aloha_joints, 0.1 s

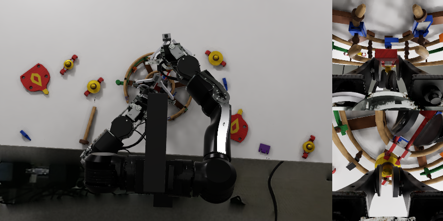R joints 59 -1 -69 44 63 -28 -69, 406 0 90, 17 1 -99, -13 99 -2, 16. L joints -11 -15 41 90 -18 13 34, 348 23 68, 73 -31 -61, 37 93 -2, 27. Camera 10 -17 1560, 15 1 -99, 7 -100 0
[-0.196, -0.263, 0.720, 1.566, -0.321, 0.224, 0.593, 0.33, 1.037, -0.014, -1.206, 0.776, 1.103, -0.494, -1.207, 0.19]

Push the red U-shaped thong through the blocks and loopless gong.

[-0.197, -0.262, 0.720, 1.565, -0.320, 0.224, 0.593, 0.48, 1.037, -0.014, -1.206, 0.776, 1.104, -0.494, -1.207, 0.16]
